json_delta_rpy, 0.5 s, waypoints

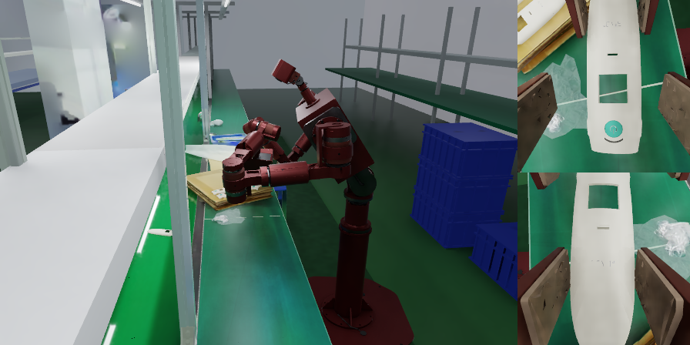R 452 -8 154, 2 66 -75, 100 -3 0, 36. L 456 51 174, 6 -42 -90, -100 4 -9, 59. Base. Head 6 60. Camera 336 1569 762, 6 -94 -34, -100 -6 0

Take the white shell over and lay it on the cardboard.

{"right": {"position": {"x": 77.7, "y": -49.5, "z": -25.3}, "rotation": {"roll": 0.5, "pitch": 1.3, "yaw": -22.9}, "grip": 0.00}, "left": {"position": {"x": 0.2, "y": 0.4, "z": -0.1}, "rotation": {"roll": 0.1, "pitch": -0.1, "yaw": -0.2}, "grip": 0.78}, "base": {"forward": 0.0, "left": 0.0, "turn_left": 0.1}, "head": {"pan": 0.1, "tilt": 0.0}}
